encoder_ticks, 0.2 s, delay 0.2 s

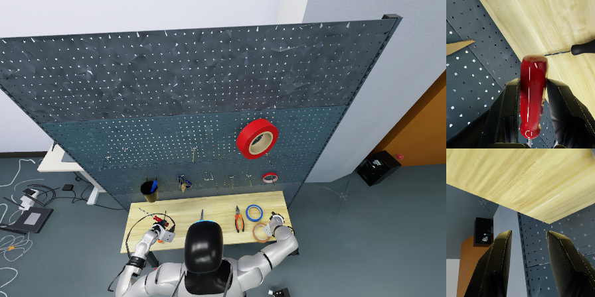R joints -68 -72 107 18 -27 13 19, 301 -354 106, 48 -33 -81, 69 71 12, 30. L joints 4 64 9 -19 46 -14 -46, 261 261 165, 62 -5 -78, -67 49 -56, 22. Camera -91 -58 1198, 63 0 -77, -1 -100 -1
1279,1228,3265,2248,1736,2200,2262,30,2097,2774,2153,1832,2571,1890,1524,22

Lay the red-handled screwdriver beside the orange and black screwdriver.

1279,1228,3265,2248,1736,2200,2262,30,1980,2833,1990,1934,2658,1767,1532,0
